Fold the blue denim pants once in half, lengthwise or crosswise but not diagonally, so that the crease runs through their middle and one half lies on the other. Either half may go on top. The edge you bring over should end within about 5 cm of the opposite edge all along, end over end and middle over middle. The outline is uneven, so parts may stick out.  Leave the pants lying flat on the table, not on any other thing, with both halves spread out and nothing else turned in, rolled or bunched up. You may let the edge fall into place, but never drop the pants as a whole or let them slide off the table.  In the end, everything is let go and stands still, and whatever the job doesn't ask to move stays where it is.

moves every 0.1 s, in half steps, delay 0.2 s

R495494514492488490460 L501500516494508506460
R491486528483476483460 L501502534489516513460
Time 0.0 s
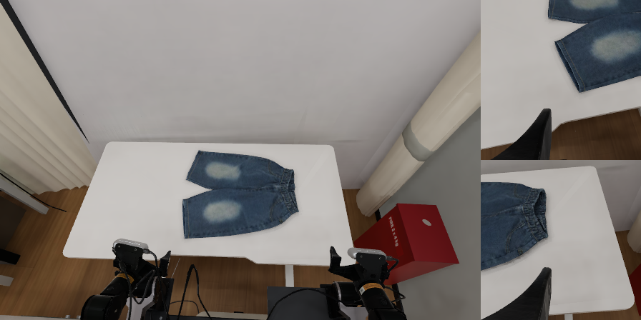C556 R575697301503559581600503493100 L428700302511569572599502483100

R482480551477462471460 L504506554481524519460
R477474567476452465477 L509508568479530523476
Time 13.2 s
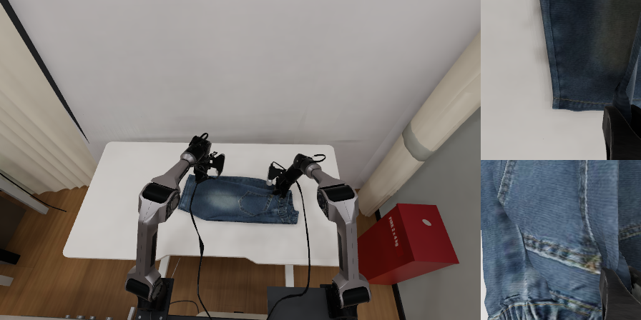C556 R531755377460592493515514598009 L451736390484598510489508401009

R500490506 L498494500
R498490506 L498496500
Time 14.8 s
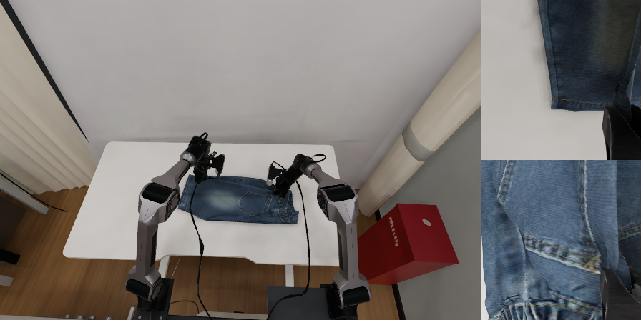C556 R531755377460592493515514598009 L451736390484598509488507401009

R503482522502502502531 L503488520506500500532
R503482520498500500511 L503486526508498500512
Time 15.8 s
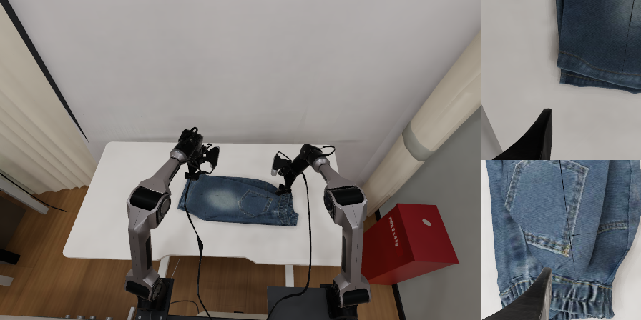C556 R536737376460591497519512597099 L446718387487598518489516402099

R510484460 L479490475
R507490470 L487498483
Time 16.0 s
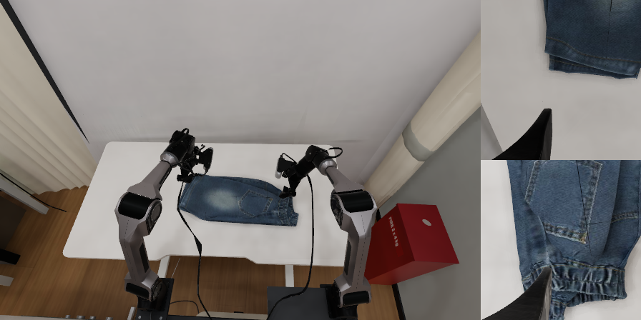C556 R538734371460591496519512597099 L441714382487597518489516402099

R505490476 L489498486
R505490478 L491496488
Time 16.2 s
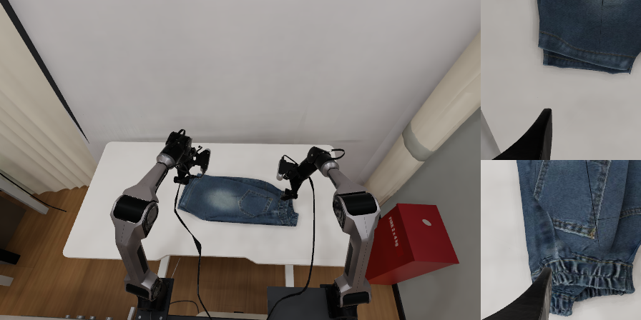C556 R538733369460591495518513597099 L440714380486598517489516402099

R503490480 L489496488
R503490480 L490496490
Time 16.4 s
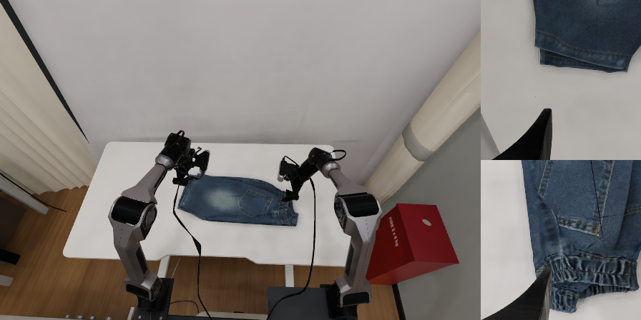C556 R539732367460591495518513597099 L440713379486598517489516402099

R503492484 L492498492
R501494488 L496500498
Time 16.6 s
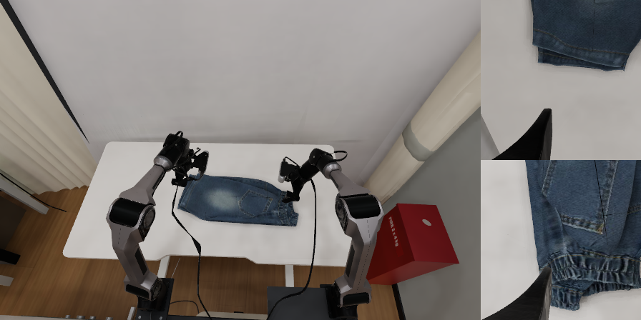C556 R539732366460591495518513597099 L439712378486598517489516402099

R500496494
R498496494
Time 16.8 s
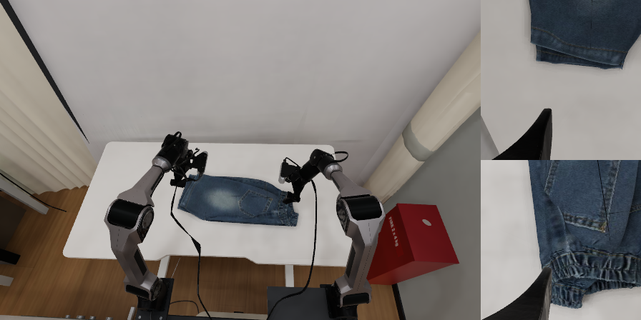C556 R540731365460592495518513597099 L438712377486598518489516402099

R498496494
R498496494
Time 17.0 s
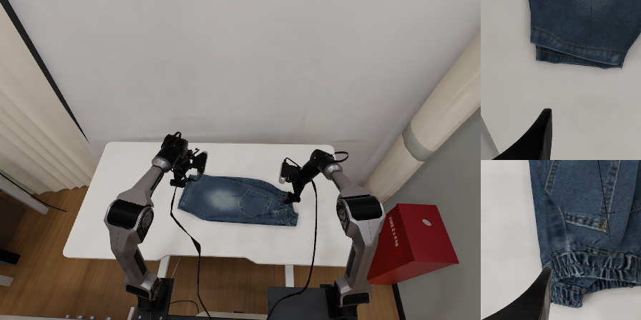C556 R540731365460592495518513597099 L438712377486598518489516402099

R498496494
R498496494
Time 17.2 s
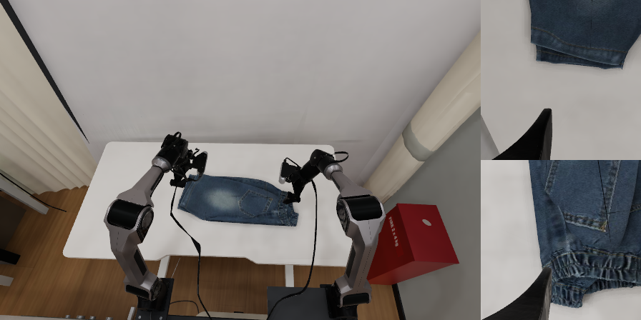C556 R540731365460592495518513597099 L438712377487597518489517402099

R498496496
hold
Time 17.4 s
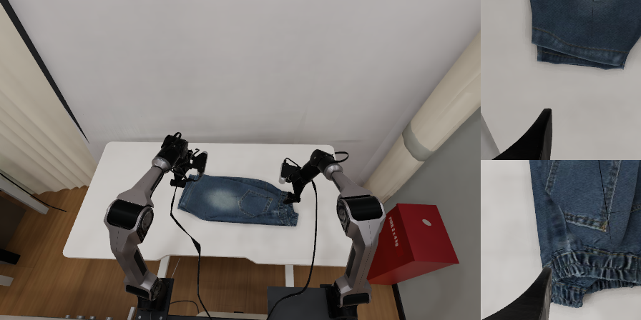C556 R540731365460592495518513598099 L438712378487597518488517402099

hold
hold
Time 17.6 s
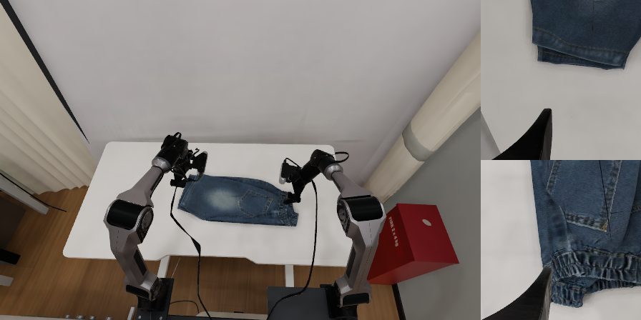C556 R540731365460591495517513598099 L438712378487597519488517402099

hold
hold
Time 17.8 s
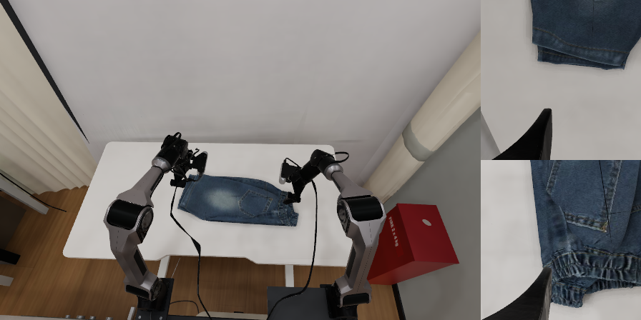C556 R540731365460591495517513598099 L438712378487597519488517402099

hold
hold
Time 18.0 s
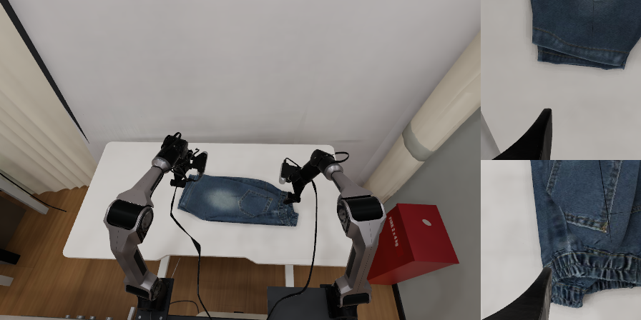C556 R539731365460591495517513598099 L438712378487597519488517402099

hold
hold
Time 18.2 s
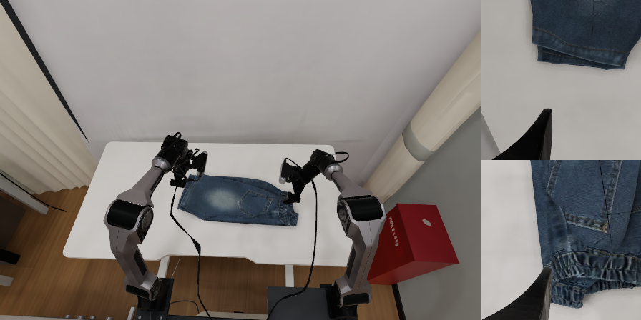C556 R539731365460591495517513598099 L438712378487597519488517402099

hold
hold
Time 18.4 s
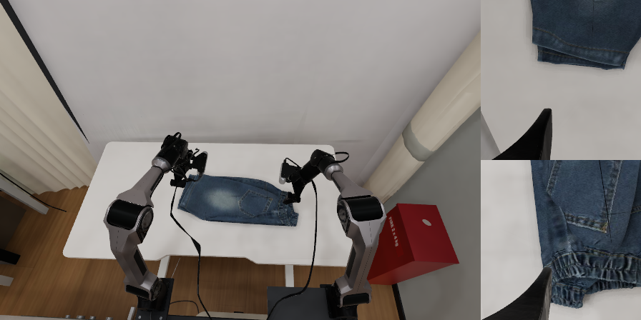C556 R539731365460591495517513598099 L438712378487597519488517402099

hold
hold
